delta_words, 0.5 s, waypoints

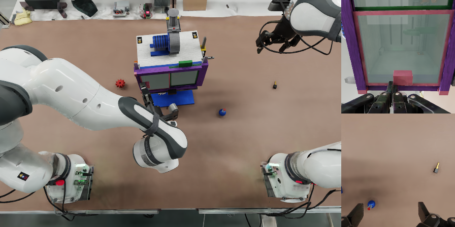R 410 604 497, 0 100 0, 100 0 1, 86. L -121 649 365, -35 -2 94, 1 100 3, 0. Camera 935, -1 94 35, 100 1 0

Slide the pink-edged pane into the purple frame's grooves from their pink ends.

R away 1 tipaway 0 open 1 L right 6 down 14 tipnear 1 tipleft 1 close 1
